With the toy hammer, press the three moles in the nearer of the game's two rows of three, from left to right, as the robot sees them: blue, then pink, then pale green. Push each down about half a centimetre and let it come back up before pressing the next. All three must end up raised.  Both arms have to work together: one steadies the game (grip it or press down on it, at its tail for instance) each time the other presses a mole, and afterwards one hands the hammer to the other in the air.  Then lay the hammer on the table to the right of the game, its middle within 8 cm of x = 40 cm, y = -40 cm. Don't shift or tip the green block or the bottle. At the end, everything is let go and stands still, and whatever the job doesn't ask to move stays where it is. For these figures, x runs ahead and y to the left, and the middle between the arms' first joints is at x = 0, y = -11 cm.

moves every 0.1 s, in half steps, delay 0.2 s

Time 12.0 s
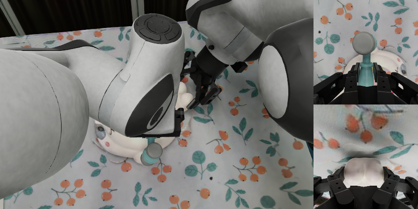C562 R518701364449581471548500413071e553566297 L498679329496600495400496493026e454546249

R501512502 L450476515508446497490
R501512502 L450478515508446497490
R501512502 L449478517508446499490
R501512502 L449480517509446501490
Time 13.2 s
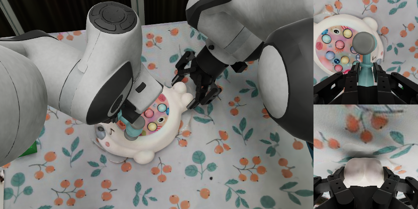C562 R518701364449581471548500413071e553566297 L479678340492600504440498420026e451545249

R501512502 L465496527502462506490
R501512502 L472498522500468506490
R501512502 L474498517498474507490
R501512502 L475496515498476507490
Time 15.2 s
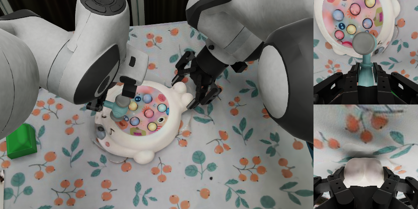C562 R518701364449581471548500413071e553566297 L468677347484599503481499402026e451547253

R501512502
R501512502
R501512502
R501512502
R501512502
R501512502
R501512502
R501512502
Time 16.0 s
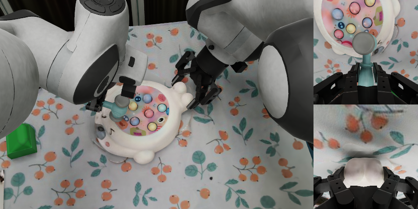C562 R518701364449581471548500413071e553566297 L468678347484599502481499402026e451547254

R501512502
R501512502
R501512502 L496496493501504496490
R501512502 L493494485501506489490
R501512502 L485490467503514478490
R501512502 L479486450505520465490
R501512502 L469484428506524454490
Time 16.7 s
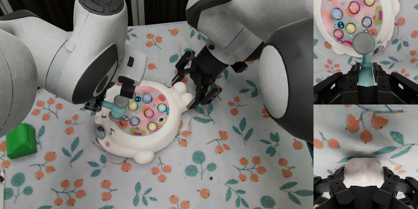C562 R518701364449581471548500413071e553566297 L467678347485599502479499402026e450547253

R501512502 L462484412507526451490
R501512502 L457498403507524451490
R501512502 L461514401507524453490
R501512502 L471518421508518466490
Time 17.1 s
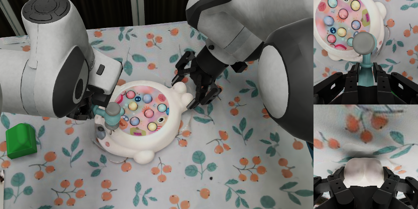C562 R518701364449581471548500413071e553566297 L463678341506600502468504405026e446545249

R501512502 L473532431507516470490
R501512502 L474542435507516470490
R501512502 L478538446506512475490
R501512502 L475556451503510478490
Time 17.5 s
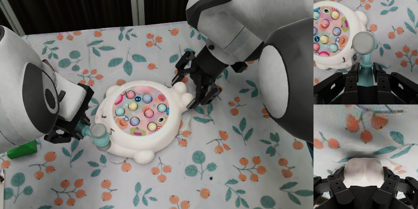C562 R518701364449581471548500413071e553566297 L459682330526597501459512410026e442543244

R501512502 L478570459500508481490
R501512502 L486560471499506485490
R501512502 L489564479499504490490
R501512502 L493564485499502492490
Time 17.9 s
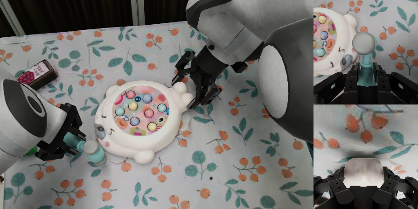C562 R518701364449581471548500413071e553566297 L455689324536593500455518412026e442544247

R501512502 L497546497502500493490
R501512502 L499536503
R501512502 L497526505
R501512502 L500516506
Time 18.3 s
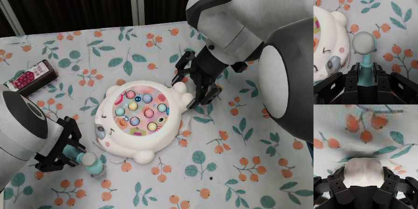C562 R518701364449581471548500413071e553566297 L454698320539592498454517413026e442547254

R501512502 L498510507506498498490
R501512502 L498506507506498500490
R501512502 L496504506506496500490
R501512502 L496504506506496500536
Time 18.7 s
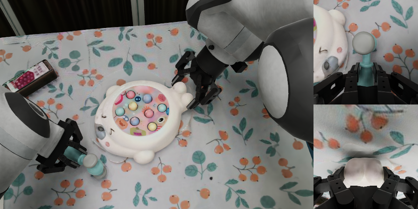C562 R518701364449581471548500413071e553566297 L455700320540592497454517413026e442548257

R501512502 L496504506504496501536
R501512502 L496506501504498501536
R501512502 L497506499503498501528
R501512502 L499504498500500500516
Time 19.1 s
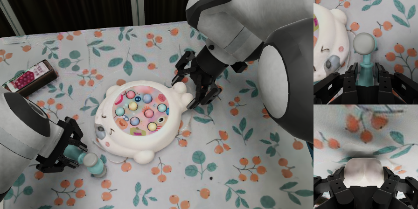C562 R518701364449581471548500413071e553566297 L455700321540592499455519413040e442548257

R501512502 L499504496500500500505
R501512502
R501512502
R501512502
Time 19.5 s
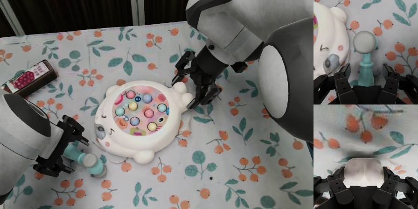C562 R518701364449581471548500413071e553566297 L454700321540592500455520413062e443548257

R501512502
R501512502
R501512502
R501512502
R501512502 L496500501497502503500
R501512502 L492502503496502506500
R501512502 L484506510490506514500
R501512502 L477510514487508519500
R501512502 L479512518487506519500
R501512502 L480514522487504519500
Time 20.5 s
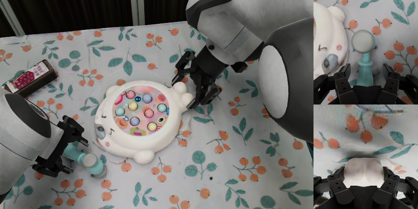C562 R518701364449581471548500413071e553566297 L453701321538592498453518414062e443548258

R501512502 L479514520487504517500
R501512502 L479514520487504517500
R501512502 L479514520487504517500
R501512502 L480512517487502517500
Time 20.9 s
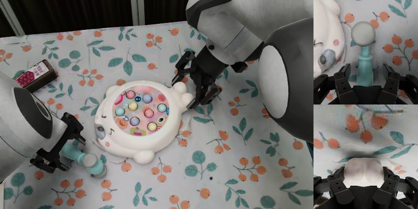C562 R518701364449581471548500413071e553566297 L451702323531595493449511415062e443549259

R501512502 L484510514486502515500
R501512502 L489508510489502510500
R501512502 L492504507490500508500
R501512502 L493502504491500505500
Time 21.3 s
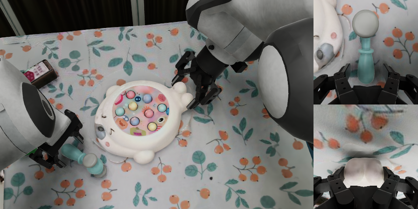C562 R518701364449581471548500413071e553566297 L449703325525596490447505415062e445551262

R501512502 L492500503491500505500
R501512502 L492498503493500504500
R501512502 L494498502493500504500
R501512502 L494498502493498504500
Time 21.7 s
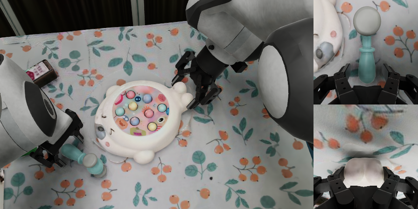C562 R518701364449581471548500413071e553566297 L448704325524596489446503416062e445551263

R501512502
R501512502
R501512502
R501512502
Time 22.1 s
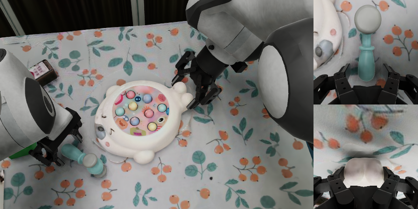C562 R518701364449581471548500413071e553566297 L448704326522597486447500415062e446552263

R501512502
R501512502
R501512502
R501512502
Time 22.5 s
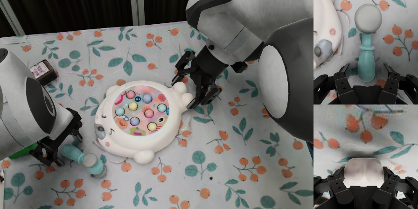C562 R518701364449581471548500413071e553566297 L448704326522597485447499415062e446552263

R501512502 L500498500502500499460
R501512502 L500498500502500499460
R501512502 L500498500502500499460
R501512502 L500498500502500499460
R501512502 L500498500502500499468
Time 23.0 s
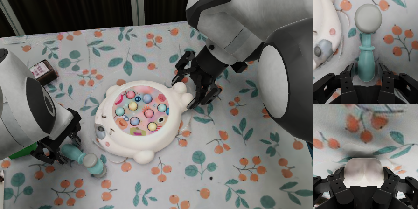C562 R518701364449581471548500413071e553566297 L448704326522597485447499415039e446552263

R501512502 L500498500502500499470
R501512502 L500498500502500499470
R501512502 L500498500502500499470
R501512502
